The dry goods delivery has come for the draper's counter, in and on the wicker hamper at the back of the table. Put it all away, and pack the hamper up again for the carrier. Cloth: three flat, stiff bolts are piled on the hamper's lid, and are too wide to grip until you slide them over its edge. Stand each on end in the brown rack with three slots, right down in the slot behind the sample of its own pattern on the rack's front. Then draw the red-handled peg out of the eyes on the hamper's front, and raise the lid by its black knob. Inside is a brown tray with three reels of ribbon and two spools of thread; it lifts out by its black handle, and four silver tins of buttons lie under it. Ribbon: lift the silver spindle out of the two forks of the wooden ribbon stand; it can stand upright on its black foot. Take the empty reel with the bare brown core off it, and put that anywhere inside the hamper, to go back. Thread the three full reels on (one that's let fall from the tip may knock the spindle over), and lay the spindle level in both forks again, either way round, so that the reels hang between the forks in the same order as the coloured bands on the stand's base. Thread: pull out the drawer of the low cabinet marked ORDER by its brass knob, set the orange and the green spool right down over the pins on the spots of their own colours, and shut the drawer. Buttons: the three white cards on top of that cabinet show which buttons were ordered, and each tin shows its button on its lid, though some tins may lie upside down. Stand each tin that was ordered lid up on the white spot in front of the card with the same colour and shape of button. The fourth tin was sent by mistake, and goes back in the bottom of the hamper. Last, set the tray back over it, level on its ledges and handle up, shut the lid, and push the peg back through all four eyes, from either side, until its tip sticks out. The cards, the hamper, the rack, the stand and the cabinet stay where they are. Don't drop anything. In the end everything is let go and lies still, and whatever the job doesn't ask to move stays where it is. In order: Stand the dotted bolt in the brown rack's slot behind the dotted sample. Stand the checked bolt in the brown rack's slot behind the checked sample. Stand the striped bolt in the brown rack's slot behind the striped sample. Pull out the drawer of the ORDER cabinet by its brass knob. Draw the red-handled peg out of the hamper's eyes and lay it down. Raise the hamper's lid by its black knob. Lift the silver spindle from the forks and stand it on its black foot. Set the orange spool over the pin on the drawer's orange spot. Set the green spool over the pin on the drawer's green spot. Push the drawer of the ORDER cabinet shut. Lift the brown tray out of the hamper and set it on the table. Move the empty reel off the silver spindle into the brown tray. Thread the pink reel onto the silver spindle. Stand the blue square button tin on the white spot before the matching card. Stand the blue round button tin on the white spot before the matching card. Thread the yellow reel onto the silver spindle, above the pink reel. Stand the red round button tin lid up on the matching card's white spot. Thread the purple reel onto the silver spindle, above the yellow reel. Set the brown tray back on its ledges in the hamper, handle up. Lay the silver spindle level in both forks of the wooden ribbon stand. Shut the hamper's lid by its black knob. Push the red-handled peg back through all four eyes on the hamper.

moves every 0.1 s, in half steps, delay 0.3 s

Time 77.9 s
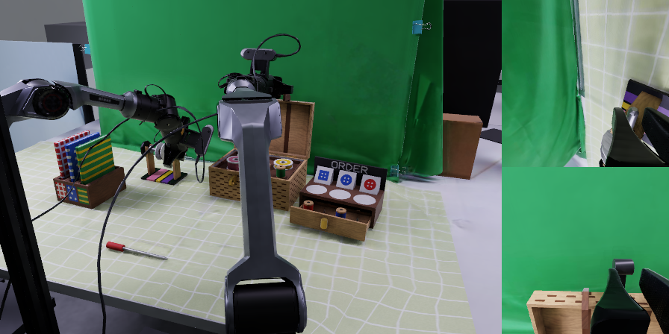C524 R514557516539517590592500460027 L452604510501572569469566432023

R472534442468490510500 L505502504
R472544432459490511505 L502504503
R476546427457490512505 L499504503500500500500
R478548425457490512505 L498504501500498500477
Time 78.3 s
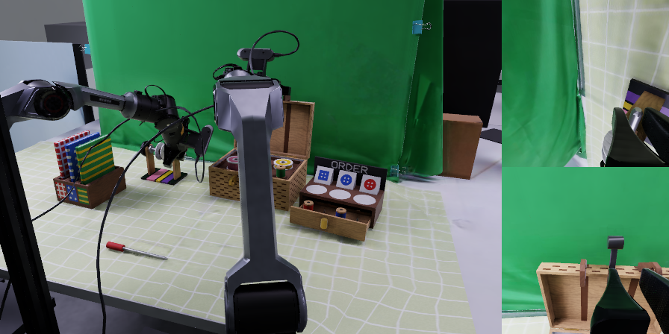C524 R512559506537530588593499462027 L451604511501572570469566432023

R477550424455490512500 L496506501500498500477
R477550424455490512500 L494504502500498500491
R476548422456488513500 L494502502500498500492
R477548421456488513500 L494502502500498500492
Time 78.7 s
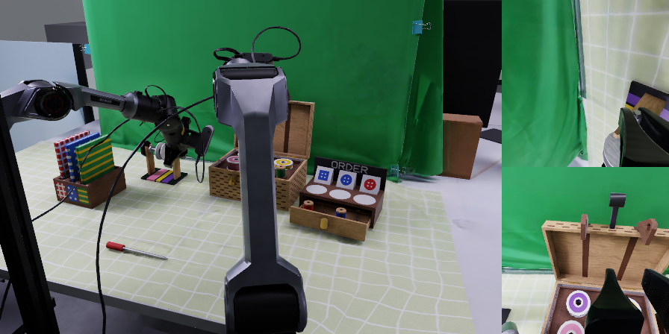C524 R508566495529551581595498468033 L452604511502572570469567432009

R477548421456488513500 L496502501500498500492
R474548420456488513500 L496488498
R473548419454488515500 L494476495497498499492
R480534443468492510500 L494460495
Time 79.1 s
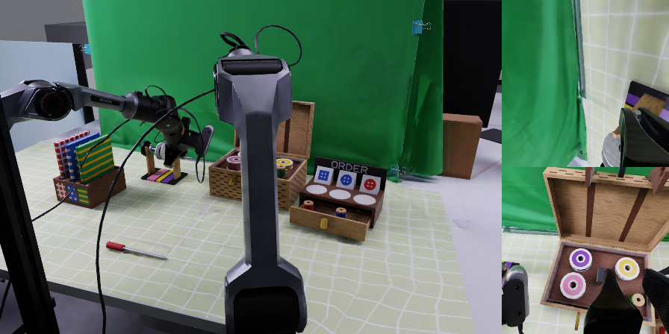C524 R504572483520570568596498474033 L452605511502572570470567432009

R489520466482496505500 L497444495
R494508485494498502500 L499416496
R497504492 L499396496
R497502492 L498410494
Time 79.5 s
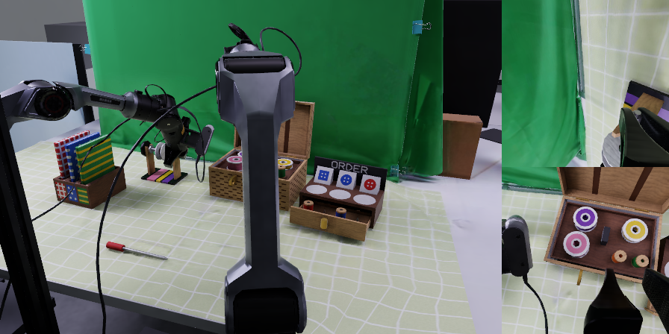C524 R501578472511584553598500479033 L452604511502573569470566431009

R498502497 L495414482500498486492
R498502501 L492416471498496472492
L489418459496494462492
L490422454494492453492
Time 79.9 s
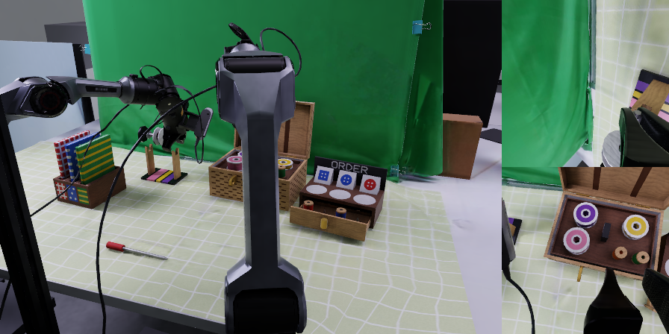C524 R501578471511585552598500479033 L451592511501573569471566431009

L493434454494490448492
L494444456495490447492
L496454459495490447492
L497458461495490447492
